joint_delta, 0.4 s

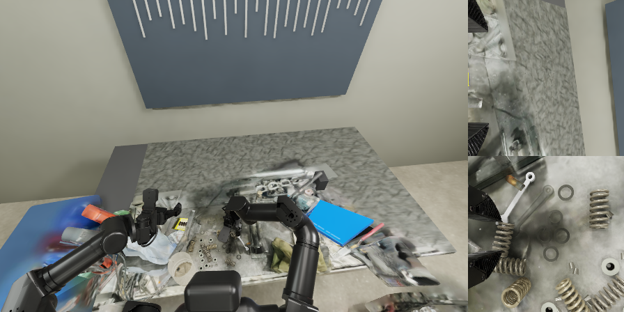R joints -113 -23 128 -98 -13 2 58, 461 -72 58, 6 -3 -100, 44 90 0, 37. L joints 16 107 44 -133 143 30 53, 478 228 364, 81 -10 -58, -15 -99 -3, 105. Camera -83 -59 1214, 70 -3 -71, -6 -100 -2

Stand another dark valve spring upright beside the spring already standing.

R492499515532605318468501
